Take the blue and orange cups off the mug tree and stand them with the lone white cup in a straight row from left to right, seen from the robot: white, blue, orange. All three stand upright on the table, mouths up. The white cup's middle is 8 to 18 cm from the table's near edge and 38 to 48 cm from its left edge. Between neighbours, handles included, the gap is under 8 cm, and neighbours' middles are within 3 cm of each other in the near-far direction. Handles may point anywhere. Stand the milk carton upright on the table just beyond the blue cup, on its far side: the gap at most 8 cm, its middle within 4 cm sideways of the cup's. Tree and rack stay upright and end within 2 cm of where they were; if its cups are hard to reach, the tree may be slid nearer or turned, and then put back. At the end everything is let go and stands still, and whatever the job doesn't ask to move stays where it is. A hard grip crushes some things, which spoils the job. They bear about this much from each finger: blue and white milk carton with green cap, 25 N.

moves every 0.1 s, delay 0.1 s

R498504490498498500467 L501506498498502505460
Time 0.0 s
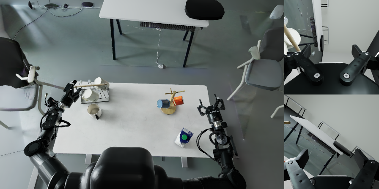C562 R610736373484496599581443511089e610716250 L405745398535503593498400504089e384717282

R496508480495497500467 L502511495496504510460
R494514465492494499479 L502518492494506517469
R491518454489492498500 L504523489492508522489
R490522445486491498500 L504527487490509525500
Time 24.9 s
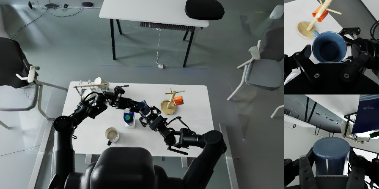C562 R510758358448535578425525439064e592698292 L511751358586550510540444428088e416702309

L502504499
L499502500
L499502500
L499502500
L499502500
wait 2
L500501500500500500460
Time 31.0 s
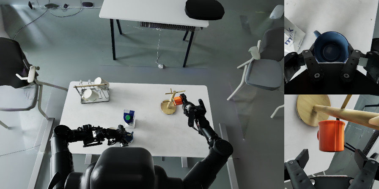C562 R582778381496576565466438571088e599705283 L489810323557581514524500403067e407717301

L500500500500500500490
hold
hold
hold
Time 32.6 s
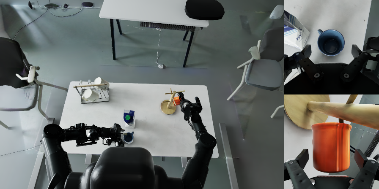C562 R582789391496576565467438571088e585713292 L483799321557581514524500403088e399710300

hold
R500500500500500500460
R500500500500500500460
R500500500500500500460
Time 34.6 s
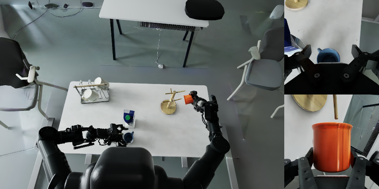C562 R597774385487576563472436572066e597704285 L491787321577562517522500402088e394710297

R471499451497497522490 L515478500503501485500
R458503449495496522490 L515477503504501485500
R457505450495496520490 L515478502504501485500
R453503452495496519490 L516477502504501485500
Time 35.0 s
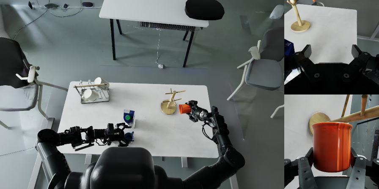C562 R584774365461571558489434574066e608703270 L498776322589542518520500402088e393713294

R451502453495497519490e511494477 L516477501503502485500
R447494459496497519490 L515476500504502485500
R445491461495497518490 L515477500504501486500
R442484467495497518490 L514479499503501487500
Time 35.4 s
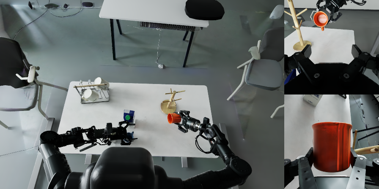C562 R562773348440560552504438578066e612702261 L504765323596519518518502402088e394717293

R442481469495497518490 L512480499503501487500
R443478471496497518490 L510483499503501489500
R445479470496497517490 L509485499503501491500
R453480475496497515490 L508487499502501492500e504516492
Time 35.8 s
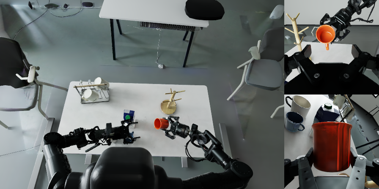C562 R538766336424546546517445582066e613703258 L509756323598501518518503402088e397722293

R460482478496497513490 L507490498502500494500e503517490
R472487485498499509490 L504495498501500495500
R479490489499499506490 L504495498500501496500
R489494494499499503490 L502498500
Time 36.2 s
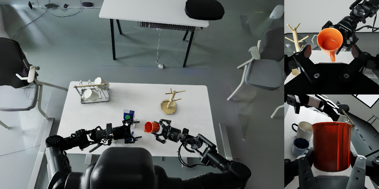C562 R524760329416535542523452585066e612705258 L511752323598492517518504402088e398726290

R496497497 Le500506495
Le500506495
L501502499
L501502499
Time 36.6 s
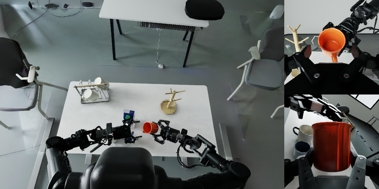C562 R522759328416534541523453585066e612706258 L511751323598491517518504402088e398727289

L501502499
hold
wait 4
L508499501
L516498503
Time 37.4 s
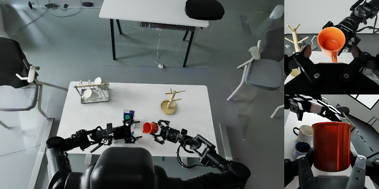C562 R522759327415534541523453585066e612706258 L512752323598492517517504402088e399728290

L523497504
L526496505e519511503
L522496503e516511501
L517497502
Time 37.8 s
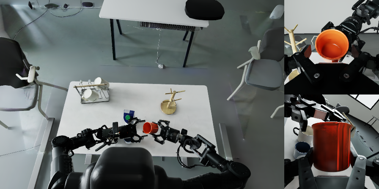C562 R522759327415534541523453585066e612706258 L521751325598492517517504402088e405731291

L509500501
L503499501
hold
hold
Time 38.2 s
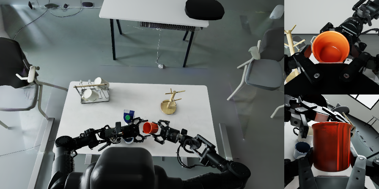C562 R522759327415534541523453585066e612706258 L524751325598491517517504402088e408732292

L500499501500499500460
L500499501500499500460
L500499499500500500460
L500500499500500500460
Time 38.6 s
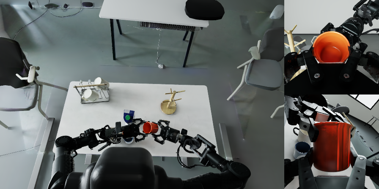C562 R522759327415534541523453585066e612706258 L524751325598491518518504402067e408732292

L500500500500500500460
L500500500500500500460
hold
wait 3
R500500500500500500524
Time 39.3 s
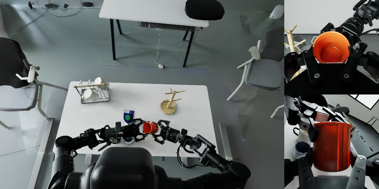C562 R522759327415534541523453585066e612706258 L524751325598491518518504402067e408732292

R500500500500500500524
R500500500500500500520
hold
hold
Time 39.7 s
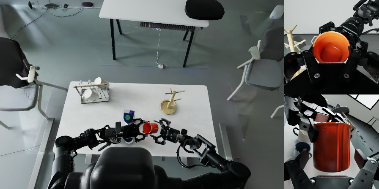C562 R522759327415533541523453585088e612705258 L524751325598491518518504402067e408732292

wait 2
R504499498
R508497497
R514495494
R517494492
